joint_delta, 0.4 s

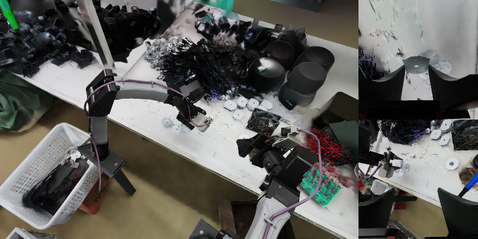R joints -2 61 51 -21 -42 13, 298 -203 247, 66 65 -38, 42 -74 -53, 87. L joints -35 107 80 -39 12 64, 350 64 90, 21 -40 -90, -95 14 -28, 47. Camera -92 -187 908, 43 31 -85, 59 -81 0

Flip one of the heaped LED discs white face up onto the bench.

R567599468624402616500 L550341313697655487489
